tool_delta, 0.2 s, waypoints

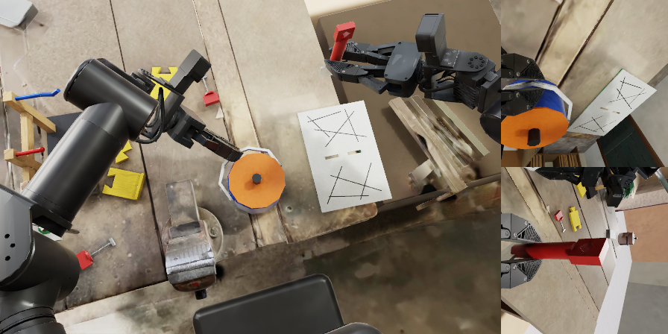R 162 730 403, -82 42 38, 43 0 91, 21. L -35 842 246, 68 70 -21, 44 -62 -65, 12. Camera 890, 0 97 25, 100 0 0

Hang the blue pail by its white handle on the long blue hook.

R500500500500500500479 L504508491500500500498
